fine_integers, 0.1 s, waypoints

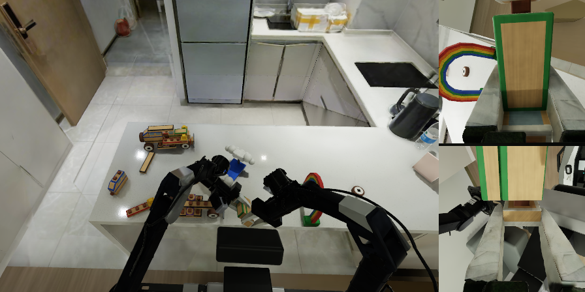R 224 -44 196, -8 59 -80, -21 -80 -57, 31. L 289 -31 171, -45 -78 -43, -33 59 -74, 31. Camera -76 50 957, 64 2 -77, 4 -100 1
22369,-4388,19650,-25012,2369,1858,3056,28939,-3145,17112,1098,-22596,12020,3126

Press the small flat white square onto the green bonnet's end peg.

22372,-4395,19666,-25079,2403,1824,0,28930,-3073,17103,1122,-22673,11946,0
